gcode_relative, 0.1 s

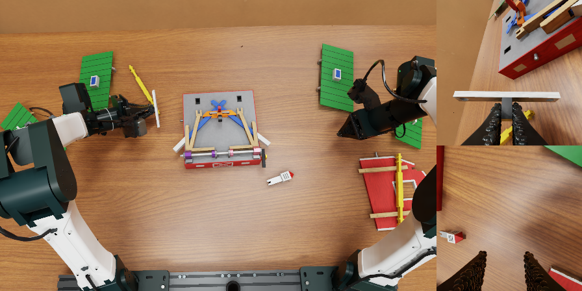R 351 -300 100, 7 38 -92, 30 -89 -35, 34. L 444 215 70, 41 -84 -35, -67 -3 -74, 9. Camera 67 33 789, 35 0 -94, -2 -100 0

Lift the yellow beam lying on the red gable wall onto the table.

T1 G91 G1 X-8.5 Y-12.9 Z-2.4 A-1.5 B0.5 C-2.0 S34.5
T2 G91 G1 X-0.1 Y-0.1 Z0.6 A0.0 B-0.2 C-0.1 S0.0
